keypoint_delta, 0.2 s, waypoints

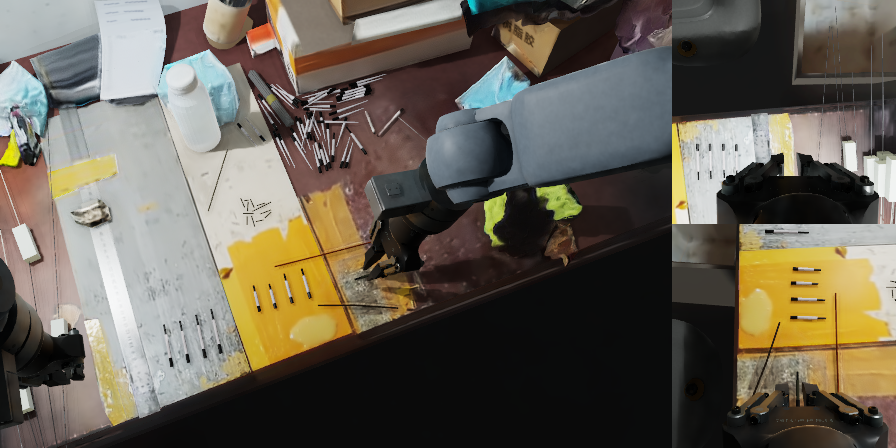R 47 919 330, -33 94 -11, -31 0 95, 15. L -304 807 160, 0 100 0, -96 0 -27, 15. Camera 944, 0 92 40, 100 0 0

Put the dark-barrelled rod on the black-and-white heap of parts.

R503507504500499497498499506 L500500500496500498505500501
